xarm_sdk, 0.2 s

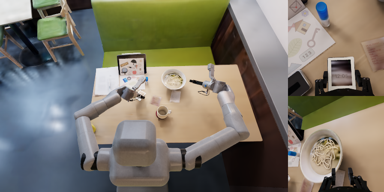R 590 -407 164, 63 38 -68, 3 -88 -47, 29. L 534 7 60, 42 -30 -86, -57 -82 0, 62. Camera -88 -23 1238, 46 0 -89, -1 -100 0
right.set_servo_cartesian([589.6, -407.1, 163.5, -145.3, -34.2, -19.4])
right.set_gripper_position(347)
left.set_servo_cartesian([534.0, 7.3, 60.3, 179.7, -31.1, -34.8])
left.set_gripper_position(756)

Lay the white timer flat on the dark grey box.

right.set_servo_cartesian([589.7, -407.2, 163.6, -145.5, -34.2, -19.3])
right.set_gripper_position(360)
left.set_servo_cartesian([558.4, 71.1, 64.2, 180.5, -31.0, -34.4])
left.set_gripper_position(607)
